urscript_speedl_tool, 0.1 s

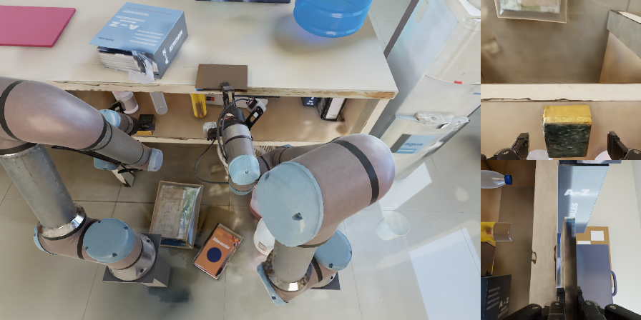R -35 593 636, -19 -2 98, 0 -100 -2, 13. L -410 916 735, 2 81 58, -100 0 3, 87. Camera 1362, 2 85 53, 100 -2 0

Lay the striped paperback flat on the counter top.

speedl(in_tool([0.000, 0.000, 0.000, 0.00, 0.00, 0.00]), a=5) # right
rq_move(254) # right
speedl(in_tool([0.000, 0.000, 0.000, 0.00, 0.00, 0.00]), a=5) # left
rq_move(1) # left
